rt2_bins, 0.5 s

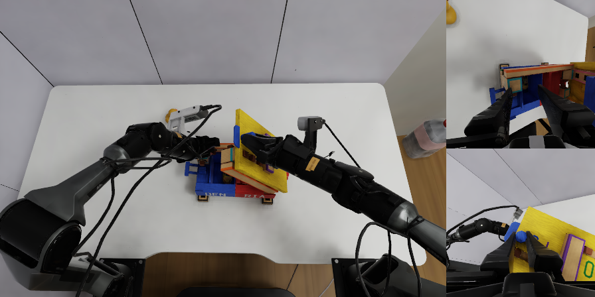R 277 -32 295, 56 79 -25, 40 -52 -75, 21. L 312 87 142, 21 -43 -88, 2 -90 44, 51. Camera 12 8 854, 40 3 -92, 0 -100 -4

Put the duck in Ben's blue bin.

0 128 128 128 128 128 128 255 174 159 122 152 124 125 126
